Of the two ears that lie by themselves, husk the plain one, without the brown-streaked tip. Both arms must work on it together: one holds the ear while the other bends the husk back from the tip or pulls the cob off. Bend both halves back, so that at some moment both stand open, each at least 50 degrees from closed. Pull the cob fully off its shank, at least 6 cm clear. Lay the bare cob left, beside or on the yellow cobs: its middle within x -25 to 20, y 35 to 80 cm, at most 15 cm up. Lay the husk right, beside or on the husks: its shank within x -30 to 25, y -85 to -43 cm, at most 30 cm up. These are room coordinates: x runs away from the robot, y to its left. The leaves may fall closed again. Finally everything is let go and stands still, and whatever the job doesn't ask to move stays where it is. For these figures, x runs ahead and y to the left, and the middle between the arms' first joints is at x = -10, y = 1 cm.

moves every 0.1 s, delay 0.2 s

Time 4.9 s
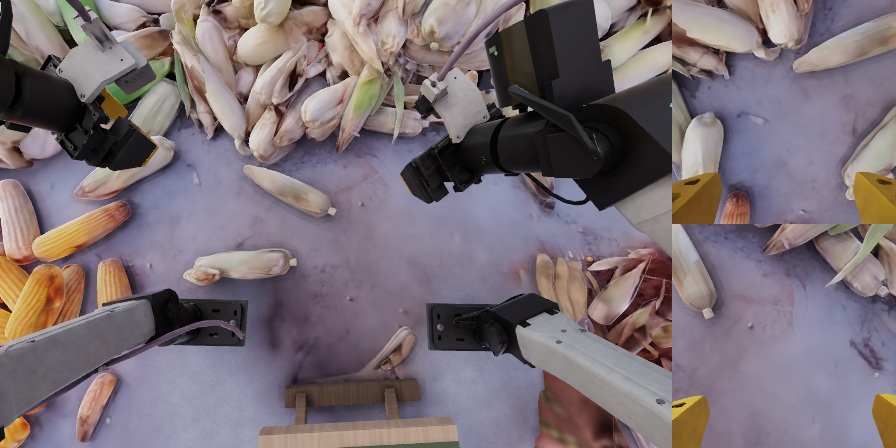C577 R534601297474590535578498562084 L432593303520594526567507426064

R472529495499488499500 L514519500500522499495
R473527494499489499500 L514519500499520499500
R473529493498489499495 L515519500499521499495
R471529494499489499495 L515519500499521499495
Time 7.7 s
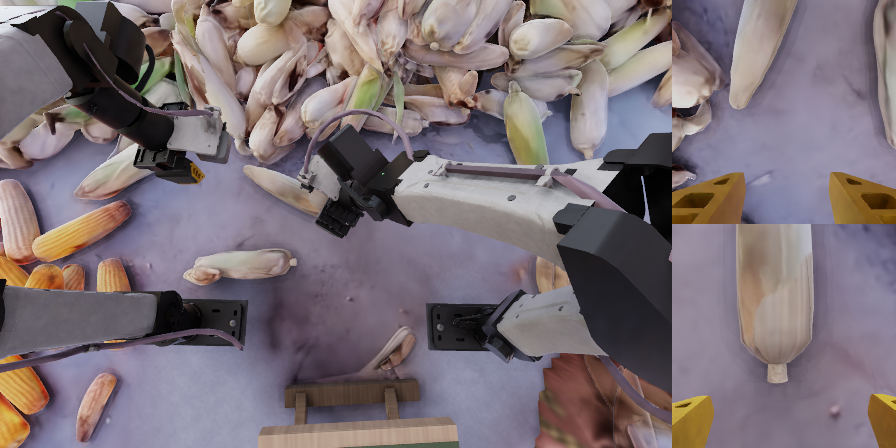C577 R499643293466592519547499588079 L443618302524597497489500401041

R497501499 L502502499
R498500499
R498499500
R498499500
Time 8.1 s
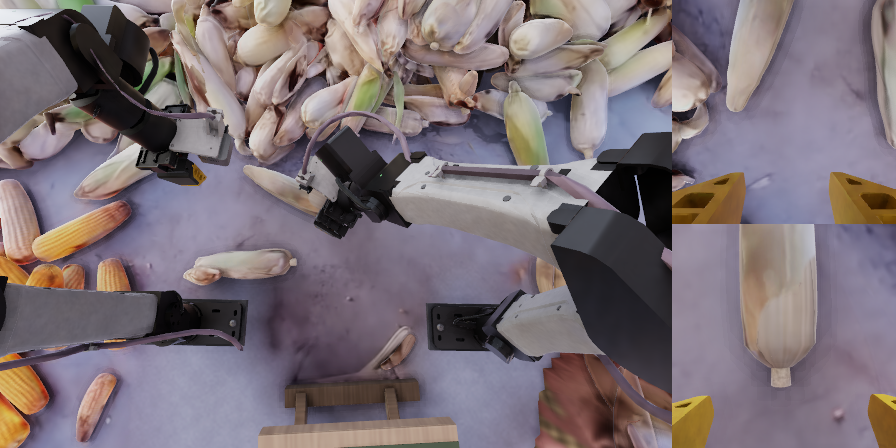C577 R498643292466592519547499588079 L444619302524597496488499401041

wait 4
R491509502
R484518503501499500500
R485518502
R489516504
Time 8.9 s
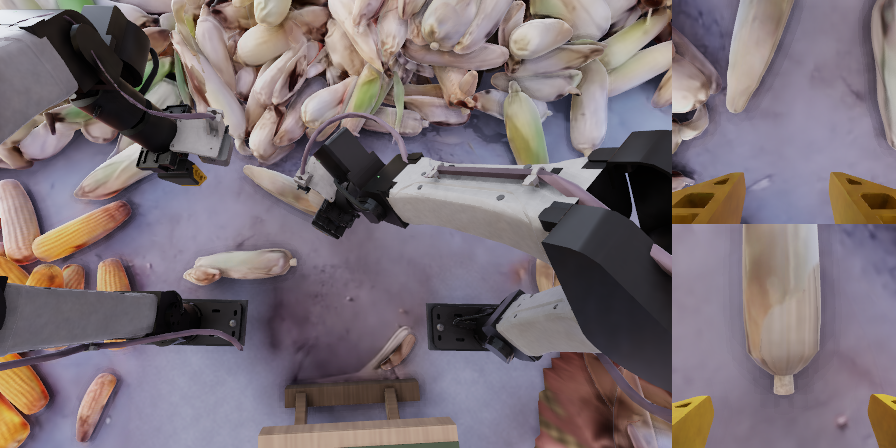C577 R496645293465592519547500588079 L444619302525597496487499401041

R491512508
R492512508
R495511507
R496506506
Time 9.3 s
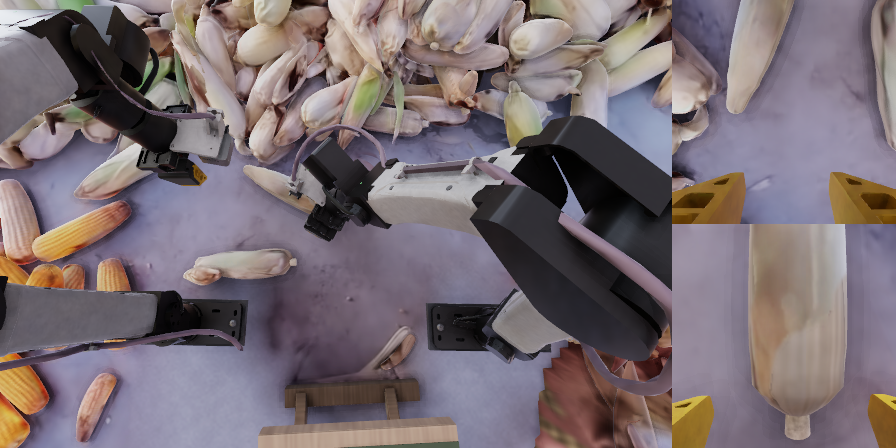C577 R492652293464592518546500589079 L444619302525597496487500401041

R496504507502501499492
R496504507502500500492
R496506507
R497507506
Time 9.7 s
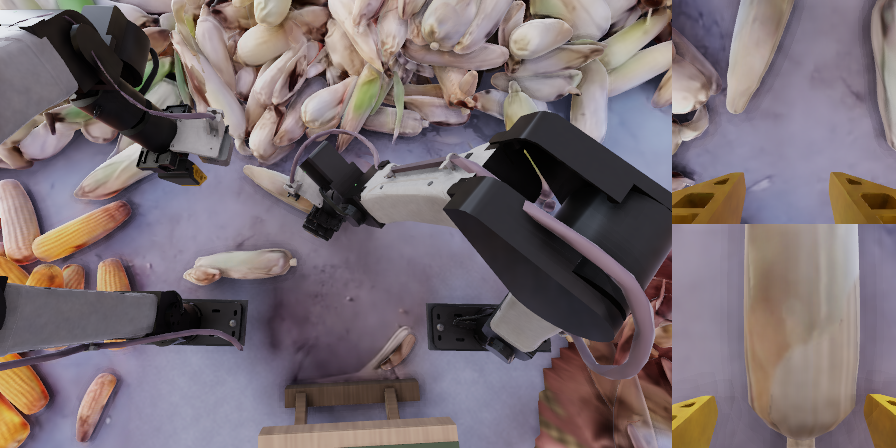C577 R491655293465592517546501589074 L444619302525597496487499401041

R497506506
R497504506
R497501505
R498499505
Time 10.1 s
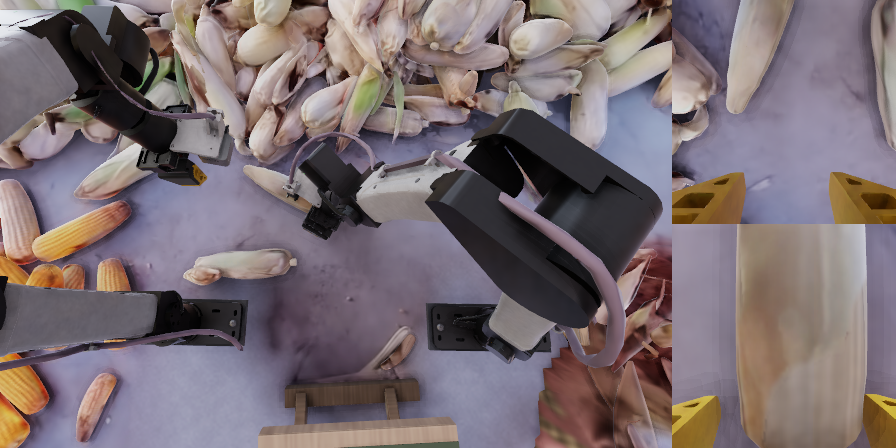C577 R490657294465592517546501589072 L444619302525597496487499401041

R498498505
R499499504
R499499504
R500499503
R500499503
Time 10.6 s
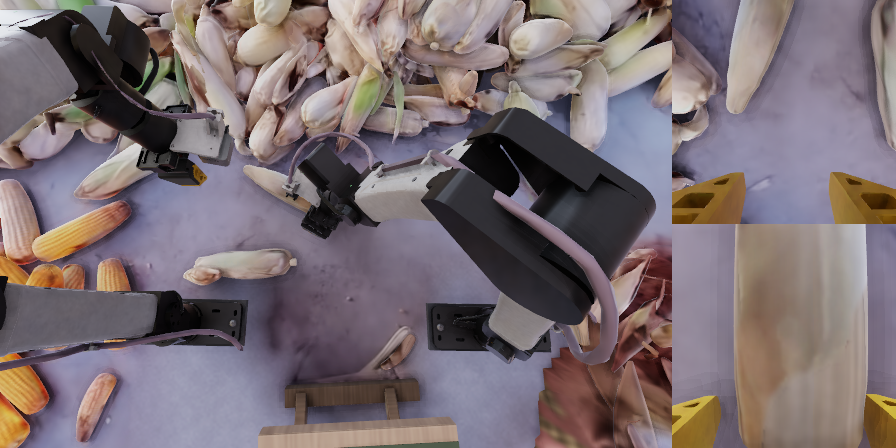C577 R489658294464592518546501589072 L444619302525597496487499401041

hold
hold
hold
hold
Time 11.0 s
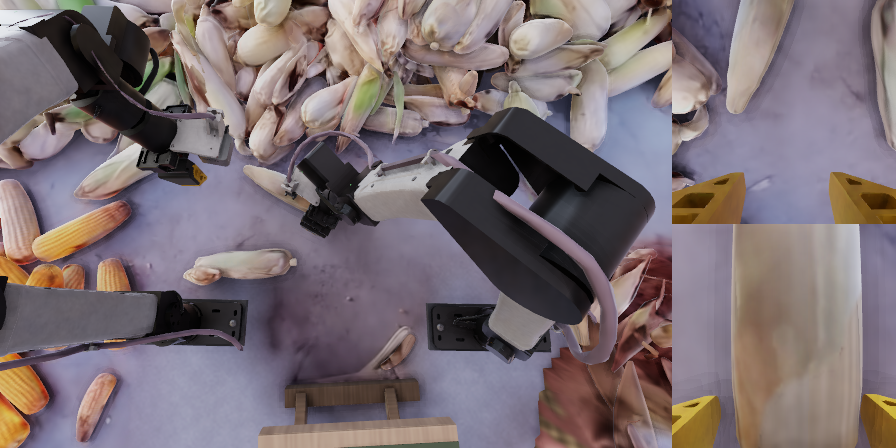C577 R489657295464592518546500589072 L444619302525597496487499401041

hold
R500500500500500500495
R500500500500500500495
R500501500500500500495
R500501500500500500495
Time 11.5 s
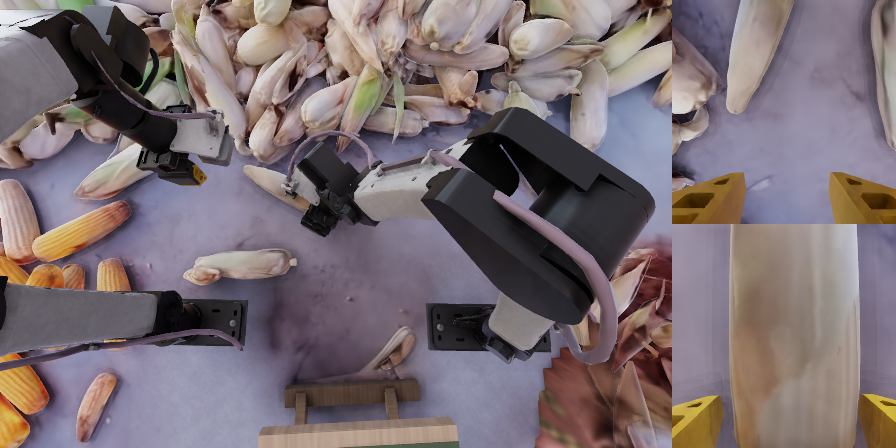C577 R489657295464592519546500589068 L444619302525597496487499401041

R500500500500500500495
R500500500500500500495
R500500500500500500495
R500500499500500500495
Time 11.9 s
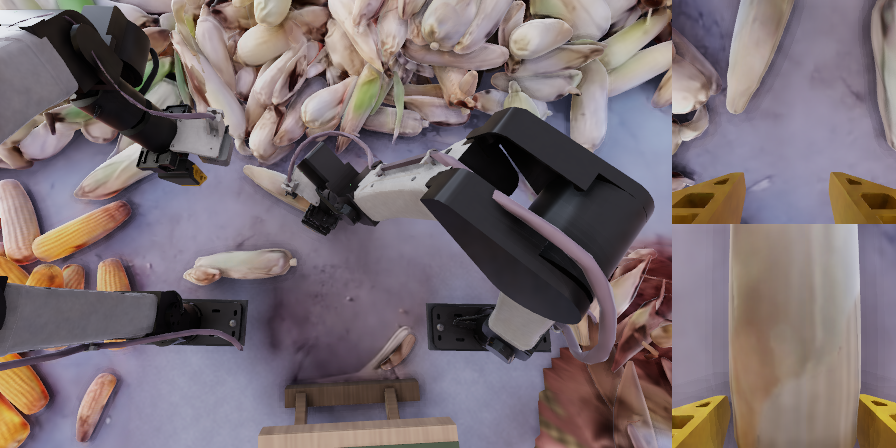C577 R489657295465592519546499589061 L444619302525597496487499401041

R500500499499500500495
R500500499499500500495
R500500499499500500495
R500500499499500500495
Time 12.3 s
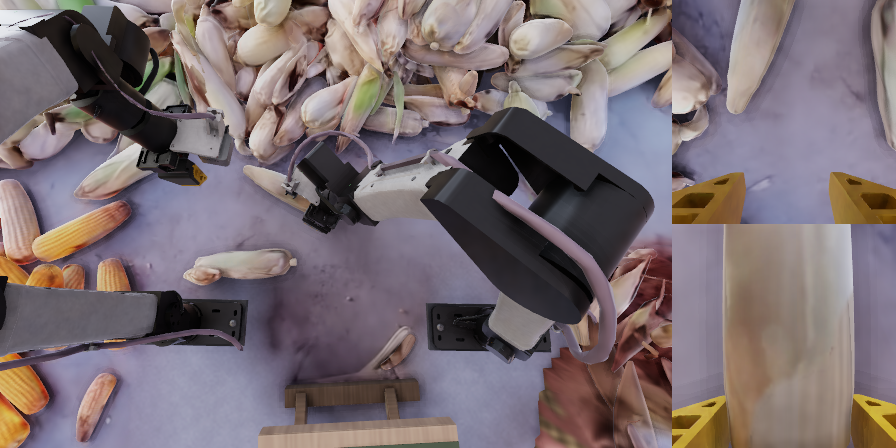C577 R489657295465592520546499589057 L444619302525597496487499401041

R500500499499500500508
hold
hold
hold
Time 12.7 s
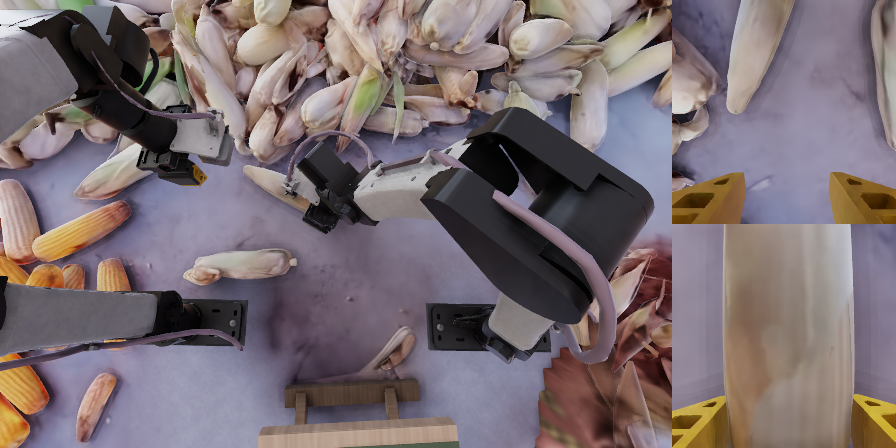C577 R489657295465592520546499589056 L444619302525597496487499401041

R505500498500498500500 L506501499
R510499497500496500500 L511503499
R522499496499492500500 L523506496
R532498494499487500500 L532508495
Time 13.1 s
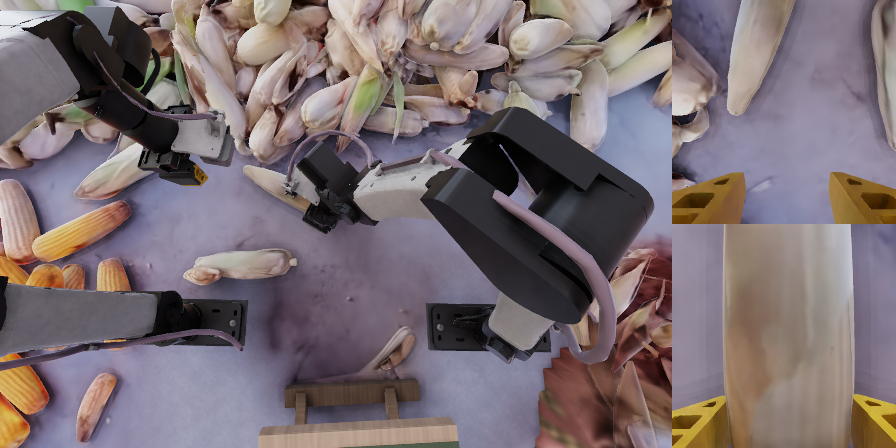C577 R489657295465592519546499589056 L444620302525597496487500401041

R543498495500484500500 L538509493500497500500
R548497498501482499500 L539510493500495500500
R545496499502483499500 L535508493499493500500
R544496500502482499500 L534509493499492500500
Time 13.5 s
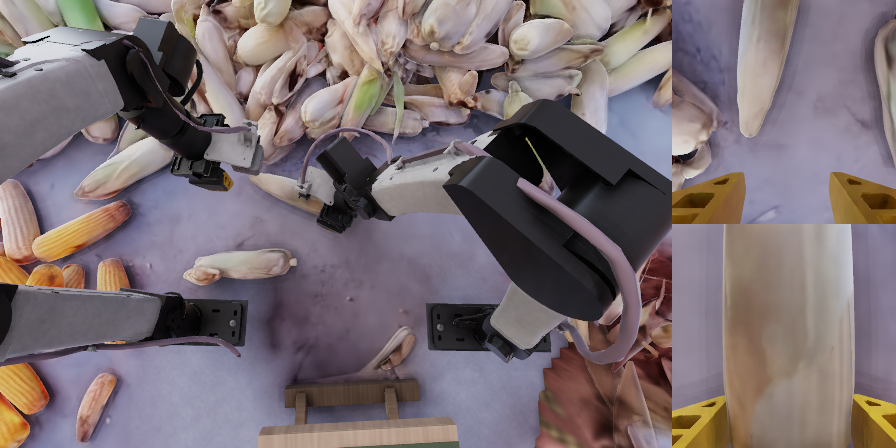C577 R497657294462592513536501593056 L456624300524597496483501401041

R544496501503482500500 L534512494499492500500
R545496502503482501500 L536515492498492501500
R533495501503486501500 L524511493497493501500
R532495502504486501500 L522512494498492502500
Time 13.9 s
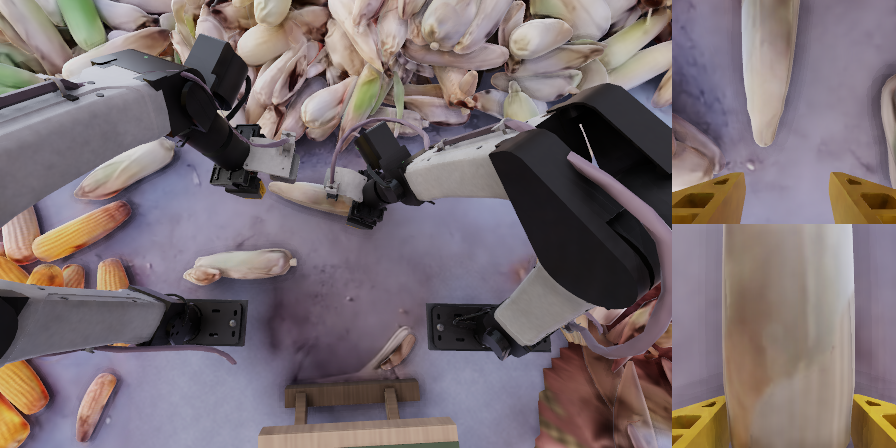C577 R510657295461592506521503598056 L470628298526597498485502401041

R536495502504486501500 L526515497499492502500
R543495505504486501500 L532519494499492502500
R531495504504489501500 L520515495498492503500
R530495506505489501500 L518515496499491503500
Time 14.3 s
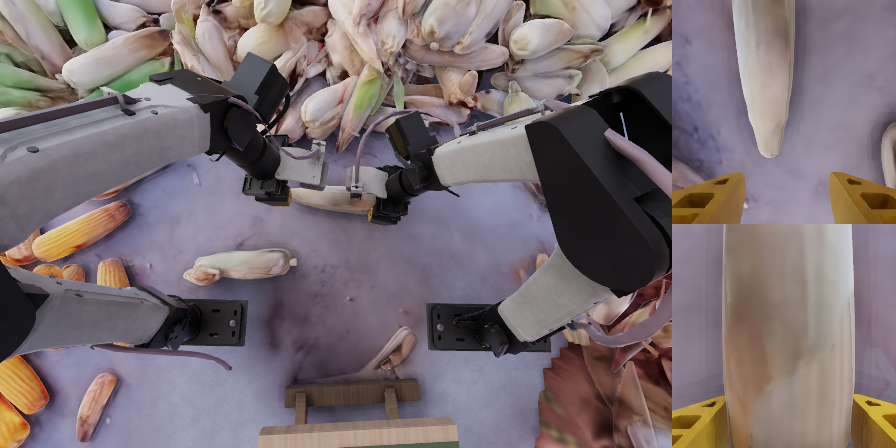C577 R521657296460592500510504599056 L481632296526596498488502401041

R533495507505490501500 L523517498501491503500
R539495510505491501500 L529521496500491503500
R526495510505492501500 L516516496499492503500
R522496509505493501500 L513514499500491503500
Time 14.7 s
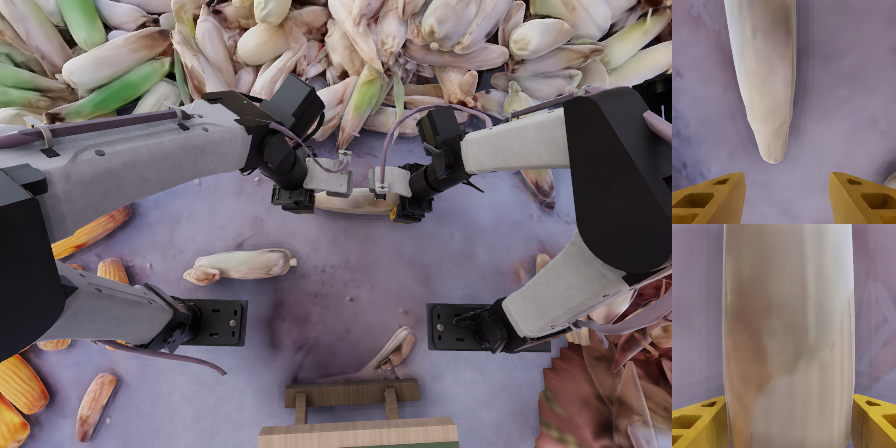C577 R532657296460591497502505600056 L490638294527596499492501400041

R522498507504494501500 L514512502501492502500
R525499506503496501500 L515514500501493503500
R522500505503496501500 L513512501501493503500
R516499504503497501500 L509506505502494502500
